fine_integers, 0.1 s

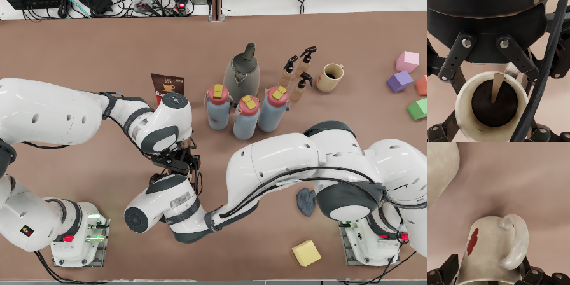R 147 160 72, 51 -15 -85, 28 96 -1, 78. L 182 150 77, -26 8 -96, 28 96 0, 79. Camera -89 8 1036, 36 2 -93, -1 -100 -2
14744,15958,7174,3674,25634,-1132,7844,18166,14987,7682,-4057,-28366,-572,7915

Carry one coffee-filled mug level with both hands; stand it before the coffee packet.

14929,15870,7712,3659,25560,-1085,3810,18011,14794,8322,-4110,-28268,-659,3938
